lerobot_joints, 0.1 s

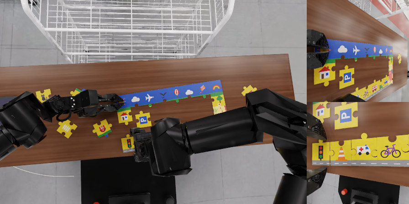R joints -83 -29 118 -124 106 -53 11, 255 -36 55, 1 24 -97, -100 -9 -3, 59. L joints 137 134 101 -94 33 14 -32, 411 4 59, 8 -77 -63, -99 -10 -1, 6. Camera 301 -30 929, 12 -10 -99, -7 -99 9
{"right_j1.pos": -83.4, "right_j2.pos": -29.4, "right_j3.pos": 118.2, "right_j4.pos": -124.0, "right_j5.pos": 105.8, "right_j6.pos": -52.8, "right_j7.pos": 10.9, "right_grip.pos": 61, "left_j1.pos": 136.9, "left_j2.pos": 134.3, "left_j3.pos": 101.5, "left_j4.pos": -93.8, "left_j5.pos": 33.3, "left_j6.pos": 13.9, "left_j7.pos": -32.0, "left_grip.pos": 6}

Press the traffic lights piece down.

{"right_j1.pos": -84.8, "right_j2.pos": -30.1, "right_j3.pos": 117.4, "right_j4.pos": -125.5, "right_j5.pos": 104.3, "right_j6.pos": -53.7, "right_j7.pos": 11.1, "right_grip.pos": 57, "left_j1.pos": 136.8, "left_j2.pos": 134.2, "left_j3.pos": 101.2, "left_j4.pos": -93.8, "left_j5.pos": 33.3, "left_j6.pos": 14.8, "left_j7.pos": -32.0, "left_grip.pos": 5}
